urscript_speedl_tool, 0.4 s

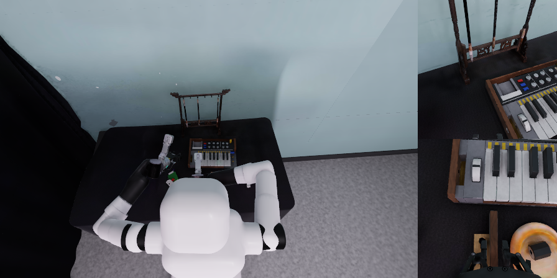R -66 1213 558, -1 85 53, 100 0 2, 23. L -206 1122 663, 27 64 71, 94 0 -35, 29. Camera 1257, -1 82 57, 100 1 0

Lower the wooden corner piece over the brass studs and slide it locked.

speedl(in_tool([0.000, 0.000, 0.001, 0.00, 0.00, 0.00]), a=5) # right
rq_move(180) # right
speedl(in_tool([0.000, 0.000, 0.000, 0.00, 0.00, 0.00]), a=5) # left
rq_move(148) # left
